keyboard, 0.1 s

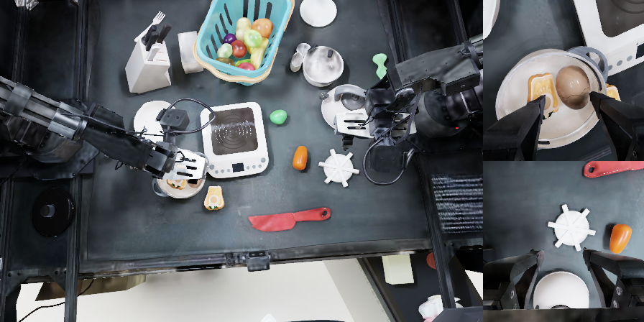R 253 723 193, -2 97 -25, -100 -1 3, 50. L -134 774 144, 21 98 5, 96 -19 -20, 48. Camera 828, -1 98 22, 100 1 0

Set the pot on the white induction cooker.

R> x1 L> a3 r10 w2 i1 e2 j1 x26
